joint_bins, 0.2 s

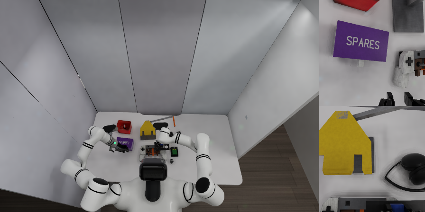R joints 70 102 -135 -74 -125 -79 248, 391 -59 117, 24 1 -97, 5 -100 0, 24. L joints -30 -84 96 86 105 95 -204, 318 202 154, 0 -37 -93, -1 -93 37, 24. Camera -121 -16 1337, 57 -2 -82, -1 -100 1

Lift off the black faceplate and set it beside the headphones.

110 114 122 104 119 132 132 0 128 128 128 128 128 128 128 96
